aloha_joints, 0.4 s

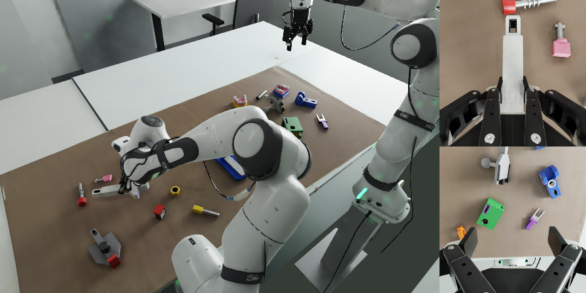R joints 2 1 -3 -87 -2 83 2, 538 -416 350, -11 -3 -99, -3 -100 3, 87. L joints 83 -43 -94 -139 -31 149 -52, 530 455 47, 21 43 -88, 91 -41 1, 29. Camera -175 522 868, 57 -42 -70, -59 -81 0
[1.453, -0.754, -1.637, -2.430, -0.547, 2.607, -0.905, 0.33, 0.033, 0.026, -0.056, -1.525, -0.030, 1.456, 0.033, 0.99]

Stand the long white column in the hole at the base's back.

[1.258, -0.622, -1.345, -2.340, -0.575, 2.349, -0.874, 0.00, 0.033, 0.026, -0.056, -1.525, -0.030, 1.456, 0.033, 0.99]
